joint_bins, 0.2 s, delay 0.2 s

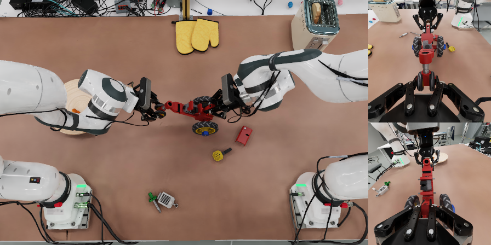R joints 2 8 45 -142 99 152 -133, 315 -74 149, -3 76 -65, 100 -1 -5, 17. L joints -5 3 -42 -147 -91 155 128, 316 125 137, -1 -66 -75, -100 1 1, 55. Camera -84 15 1045, 36 1 -93, -1 -100 -1

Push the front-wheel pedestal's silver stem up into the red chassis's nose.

128 128 128 128 128 128 128 0 128 128 128 128 128 128 128 42
